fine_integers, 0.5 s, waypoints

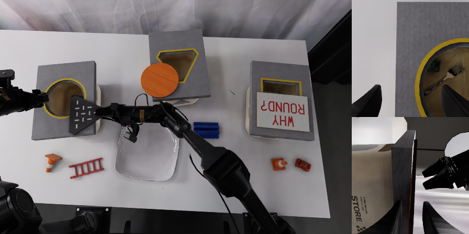R 356 266 162, 0 100 -6, 0 6 100, 23. L 394 483 203, 50 7 -87, 13 -99 0, 65. Camera 148 3 859, 29 2 -96, 4 -100 -1
35625,26592,16221,73,-22820,-21590,2317,39417,48327,20257,-29921,-1936,-8011,6532

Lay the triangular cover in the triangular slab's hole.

35593,26486,16620,70,-22821,-21584,1344,39418,48329,20259,-29907,-1933,-8024,6556
